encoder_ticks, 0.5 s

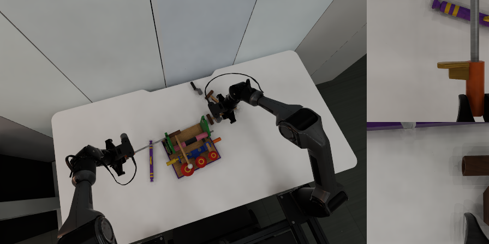R joints 8 146 -103 12 54 -88, 440 -153 29, -3 21 -98, 100 8 -2, 32. L joints 2 118 -72 -18 50 103, 381 308 100, 7 -26 -96, -99 -11 -5, 15. Camera 197 119 916, 29 -10 -95, -33 -94 0
2138,3713,874,2184,2665,1051,32,2071,3388,1224,1843,2612,3216,15

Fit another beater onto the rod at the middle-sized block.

2141,3730,867,2195,2647,1037,31,2071,3388,1224,1843,2612,3216,0
